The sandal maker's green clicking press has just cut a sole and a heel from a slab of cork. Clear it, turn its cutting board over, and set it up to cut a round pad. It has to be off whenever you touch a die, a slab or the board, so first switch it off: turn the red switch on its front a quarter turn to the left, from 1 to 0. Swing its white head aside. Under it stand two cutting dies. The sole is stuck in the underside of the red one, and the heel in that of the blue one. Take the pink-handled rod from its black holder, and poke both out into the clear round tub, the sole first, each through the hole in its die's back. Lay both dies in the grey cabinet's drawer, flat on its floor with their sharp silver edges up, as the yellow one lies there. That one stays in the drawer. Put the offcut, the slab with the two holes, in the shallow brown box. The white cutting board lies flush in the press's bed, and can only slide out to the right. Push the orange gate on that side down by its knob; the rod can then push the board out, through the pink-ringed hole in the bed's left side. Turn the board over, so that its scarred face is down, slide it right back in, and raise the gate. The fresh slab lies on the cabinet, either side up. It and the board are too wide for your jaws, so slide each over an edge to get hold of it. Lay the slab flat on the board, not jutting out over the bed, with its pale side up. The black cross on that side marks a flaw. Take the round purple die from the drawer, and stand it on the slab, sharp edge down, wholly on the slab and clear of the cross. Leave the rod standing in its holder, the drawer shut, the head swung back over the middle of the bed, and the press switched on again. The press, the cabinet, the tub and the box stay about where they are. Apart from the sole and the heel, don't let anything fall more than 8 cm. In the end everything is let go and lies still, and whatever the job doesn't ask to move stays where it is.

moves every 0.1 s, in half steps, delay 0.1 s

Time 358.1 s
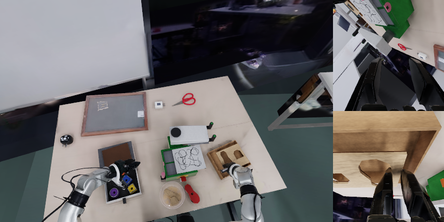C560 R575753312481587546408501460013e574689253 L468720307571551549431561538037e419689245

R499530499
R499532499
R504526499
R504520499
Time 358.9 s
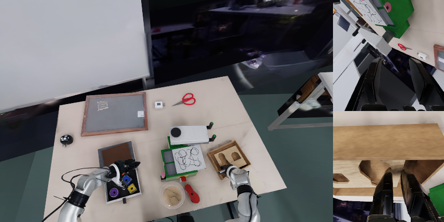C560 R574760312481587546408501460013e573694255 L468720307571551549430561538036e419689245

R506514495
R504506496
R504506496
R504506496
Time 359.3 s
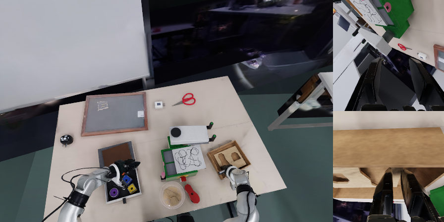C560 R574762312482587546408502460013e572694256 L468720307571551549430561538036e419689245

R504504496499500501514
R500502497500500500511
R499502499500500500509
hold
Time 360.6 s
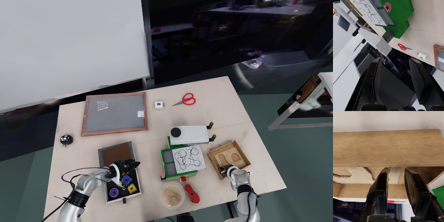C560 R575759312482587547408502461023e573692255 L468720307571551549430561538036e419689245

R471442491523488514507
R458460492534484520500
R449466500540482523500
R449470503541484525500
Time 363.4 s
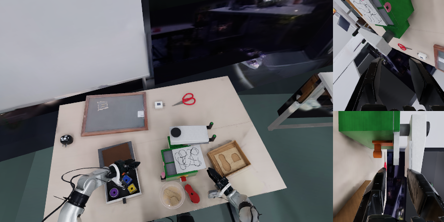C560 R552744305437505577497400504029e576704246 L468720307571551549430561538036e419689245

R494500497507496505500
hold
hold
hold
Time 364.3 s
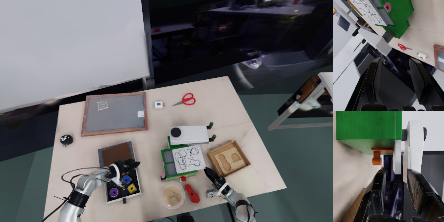C560 R548745306434501575499400501029e574707248 L468720307571551549430561538036e419689245

R485496525
R483494523
R486496521
R492494515
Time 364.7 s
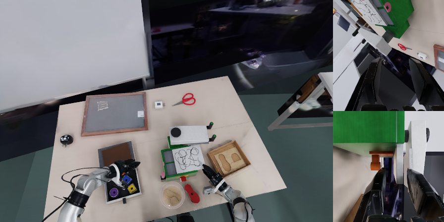C560 R546745309434501575499400501029e573708250 L468720307571551549430561538036e419689245

R491494517
R491494517
R488494519
R489494515
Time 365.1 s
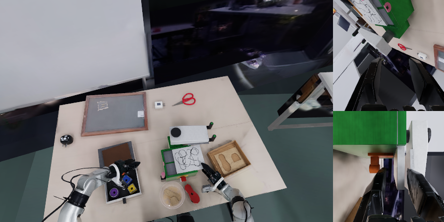C560 R544745311434502575499400501029e572708251 L468720307571551549430561538036e419689245

R494494511
R497494508
R495494507
R495494507
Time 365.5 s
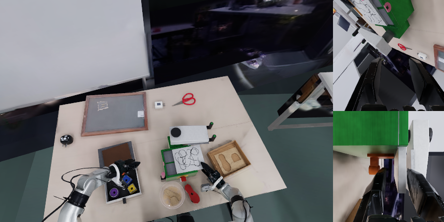C560 R544745312434502575499400501029e572709251 L468720307571551549430561538036e419689245

R495494507503502503471
R497494506503500503471
R497496503501500501484
R497500500500500500493
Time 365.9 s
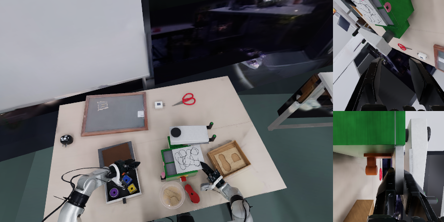C560 R543744313435500576500400500008e571709251 L468720307571551549430561538036e419689245

R497500500500500500493
R499500501500500500493
hold
hold
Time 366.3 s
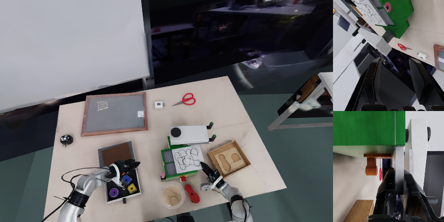C560 R543744313435500576500400500008e571709252 L468720307571551549430561538036e419689245

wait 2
R515498505
R532498509
R544484506
R552470504503502494493
R549454477500504494493
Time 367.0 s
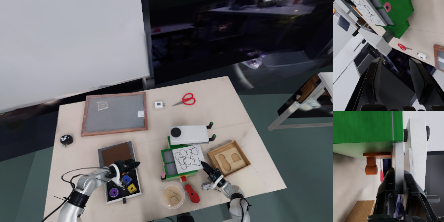C560 R546744314433500575502400501008e570709252 L468720307571551549430561538036e419689245

R528452448496500501493
R511468455
R482470471482496510493
R480464478471496513493
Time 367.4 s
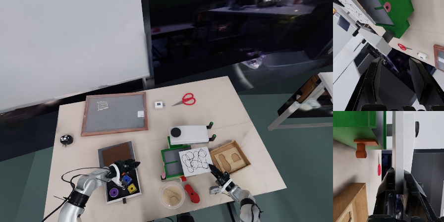C560 R551737308434504575499400504008e576700247 L468720307571551549430561538036e419689245

R477452475462494515493
R471456477459492518493
R473456479457492518493
R474460477454494517493
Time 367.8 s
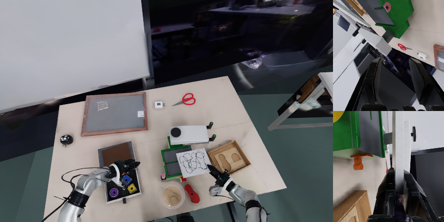C560 R548730305431516571504403526008e578692243 L468720307571551549430561538036e419689245

R474458477457494518493
R474458477457494518493
R474460477457494518493
R473462479457496518493
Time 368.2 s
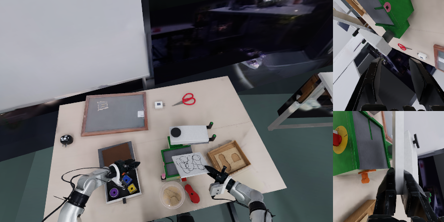C560 R544723302427529562509414551008e578685240 L468720307571551549430561538036e419689245

R470468479455496519493 L502492490507514496500
R471470480457498518493 L505482479515526492500
R471476480455498516493 L503476473522536491500
R470478481455498516493 L503470473525538491500
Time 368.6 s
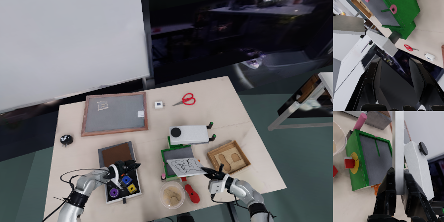C560 R538718298422538550513432572008e578682238 L469718305578546544437562548036e419689245

R467482481455496516493 L501470475525540491500
R465482483457498515493 L500470473525538491500
R463484483457496515493 L501472472525540491500
R463488483457496515493 L504470472526540490500
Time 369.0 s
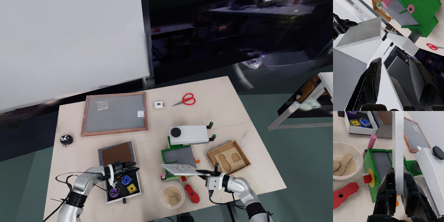C560 R532715294417543536514455588008e578680237 L470713300589534529455557569036e419689244

R460492482457496515493 L504472472525540491500
R458492481458496513493 L504470472526540490500
R458494481458496513493 L501470472526540490500
R460494482458496513493 L501470472526540490500
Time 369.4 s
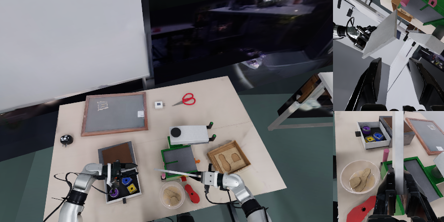C560 R525714291413544521513481597008e577679240 L471708295596525510478549584036e419691246

R460494482457496512493 L501470472525538491500
R460492482457496512493 L503472470525540491500
R463494483460496512493 L501482480517526495500
R468494486467498511493e498514518 L498492491510512499500
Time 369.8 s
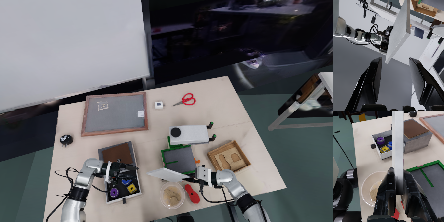C560 R517713287409541506510508599008e576680244 L472703290598518491502538593036e420693249

R474494489473498509493e498514515 L497498497
R482490495487498506493
R485488498491498505493
R487492498490500504493 Le500484497
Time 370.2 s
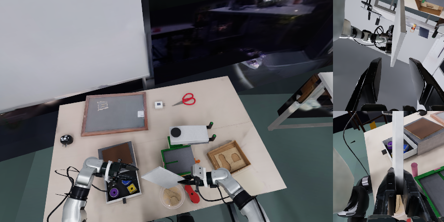C560 R513713285407537498507524597008e576682247 L472703289598518488505536593036e421693250

R485494498486500505493 Le500484497
R486494496486500505493
R486494499487500506493 L500504500
R490494501491500505493
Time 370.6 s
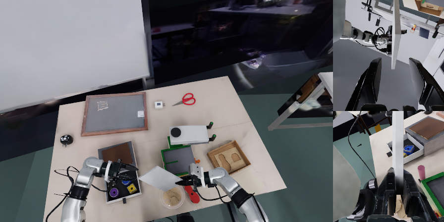C560 R510713283406534493505533594008e575682249 L471703289598518488505535593036e421691250

R494494503 L501496501
R500496503
R501496504
R501496504
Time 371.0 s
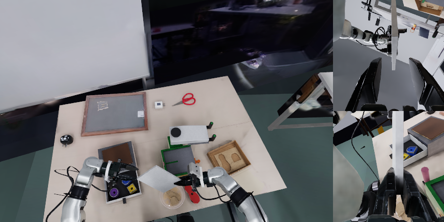C560 R509713283406533491504537593008e575682250 L472702289598518488505535593036e421691250

R501496504
R501496504
R501498504
R500498503
hold
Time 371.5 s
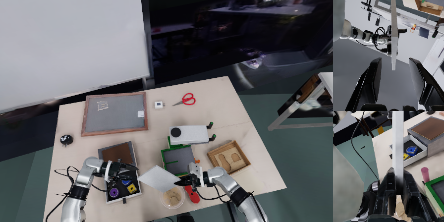C560 R509712283406533491504537593008e575682250 L472702289598518488505535594036e421691250

hold
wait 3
L516504497
L532510493499500499500
L529508493
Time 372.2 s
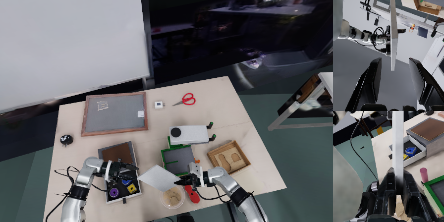C560 R509712283406533492505536593008e575682249 L473703289598518489504535594036e421691250

L527508494
L527506494
L529506493
L520504495
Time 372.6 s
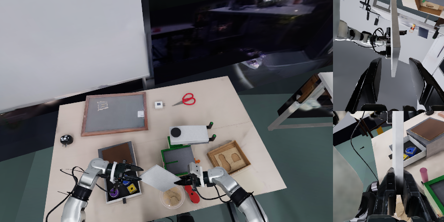C560 R509712283406532492505536593008e575682249 L477704289598518489504535594036e421692250

L516504497
L514504498
L519504497
L519504497
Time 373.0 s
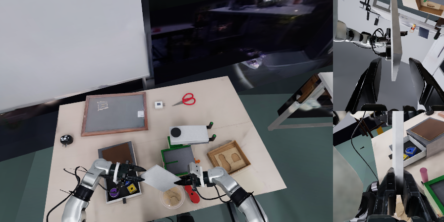C560 R509712283406532492505536593008e575682249 L480704288598518489504535594036e421692250

L520504495
L513502496
L507500496
hold
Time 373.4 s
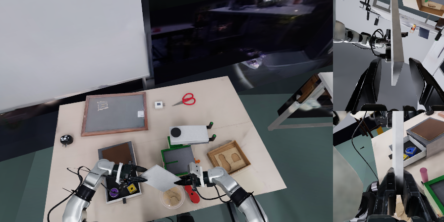C560 R509712283406532492505536593008e575682249 L482705288598518489504535594036e421693251

hold
L501500499499500499464
L501500499499502499464
L501500499499502499478
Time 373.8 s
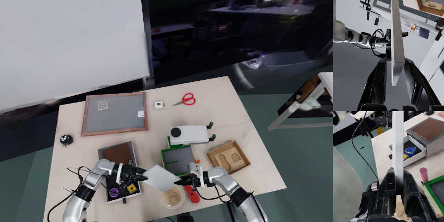C560 R509712283406532492505536593008e575682249 L483705288598517489504535593015e421693251

L500500500500500500493
L500500500500500500493
L500500500500500500493
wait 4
R500500500501500499527
R500500500501500499527
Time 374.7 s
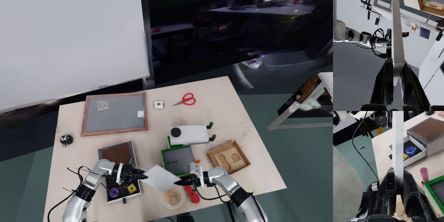C560 R509712283406532492505536593011e575682249 L483705288598517488505536593008e421693251

R501500499499500499520
hold
hold
hold
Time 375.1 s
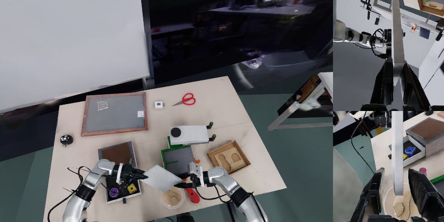C560 R509712283406533493505536593033e575682249 L483705288598517488505536593008e421693251

hold
R528490501
R555480504
R549484507
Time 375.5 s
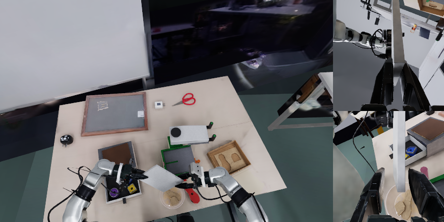C560 R512711283406532492505536593033e575682248 L483705288598517488505536593008e421693251

R548490508504506502500
R553492508507514502500
R550498511514526504500 L503504503490492495493
R532506509515532505500 L505508506479486492493
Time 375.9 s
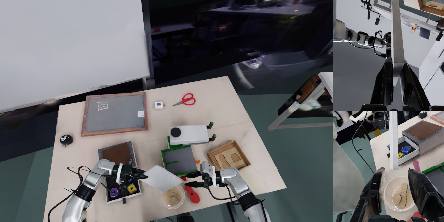C560 R521708285405532499511533594033e577680243 L483705288598517489504536593008e421693251

R518512505515534508500 L508510509469478487493
R511510506515534511500 L509508510467476484493
R511510506518534511500 L509510510464476484493
R512510508518536511500 L511510512464476484493
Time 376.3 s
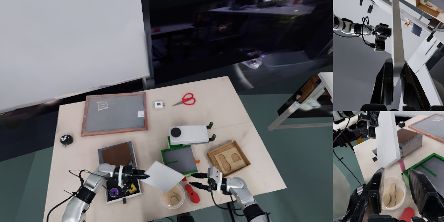C560 R526710286407528522529524592033e578679235 L484708289600509499496551586008e420694249

R508506503554512491500 L508510512465476485493
R503504500591488472500 L509510510464476484493
R497504494616472455500 L508510512464476484493
R500506494621468452500 L509508510464476484493
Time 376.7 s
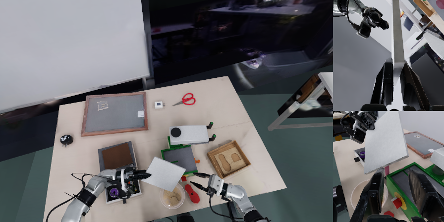C560 R527710288410522537535487593033e578679232 L485710291599502512490569572008e420696247

R499506490620468451500 L508510512464476484493
R501508489619468449500 L508510512464476484493
R499508487619468449500 L508512512464476484493
R501512489617466448500 L509512510464476484493
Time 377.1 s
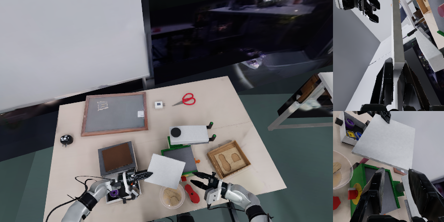C560 R527709288410521538507420559033e578681236 L487713293596498527487583554008e419697246

R500520497578490464500 L508512512464474484493
R498526507541516482500 L508512512464474484493
R492526512516532499500 L509512510464476484493
R489524515511536503500 L509514510464476484493
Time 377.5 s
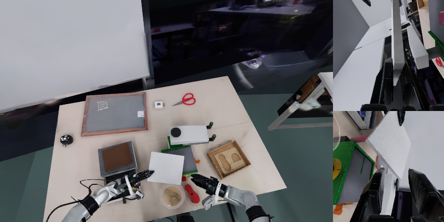C560 R527712289413520545487403519033e578680234 L488715296591497542487593534008e419698244

R492528515508536503500 L510516508463476483493
R495528512507536505500 L510516508464478484493
R498522507503526503500 L507510505475486490493
R497520506503522503500 L507510502479488492493
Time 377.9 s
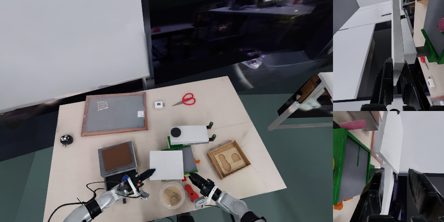C560 R525715292424515563493401514033e578680232 L489717298584499555493599513008e419700244

R497520506503520503500 L506512500479488492493
R497524506503522503500 L508512500476486489493
R500518503501516501500 L507510499482492492493
R500514497499510501500 L507512499479490492493
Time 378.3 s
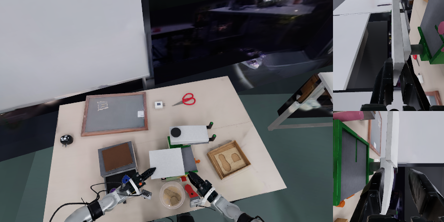C560 R525717294432511573497401512033e579682234 L490718299579501562497600501008e419702244

R500510494 L508514500474486492493
R499510493 L509512498475488490493e504528496
R499510493 L507506496486494494493e503520494
R498510491 L504496496
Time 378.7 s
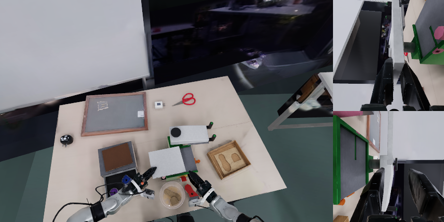C560 R525717294435510575497401511033e579682234 L490721300573507568502599488008e420705244

R497508494 L506492495
R497504497 L507496493
L507498493
L506498495
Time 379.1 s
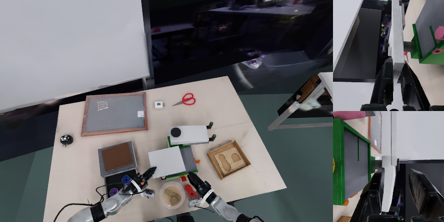C560 R525718293434511575498401513033e579683234 L490721300573507568503599487008e420706244

L504498496
L503500497
hold
hold
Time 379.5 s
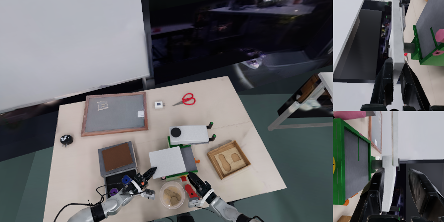C560 R525718293435511575498401513033e579683235 L491720300573506568503599487008e420706244

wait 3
R487502515501498499500
R476504527
R480502526
R489500529
R489500529
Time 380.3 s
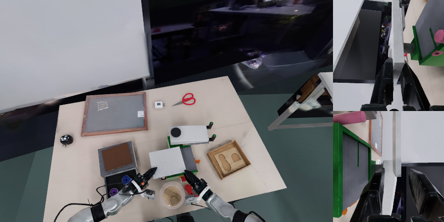C560 R520720296433512573497401513033e579686238 L491721300573507568503599487008e420706244

R486498529
R495496521
R495494518
R495494518
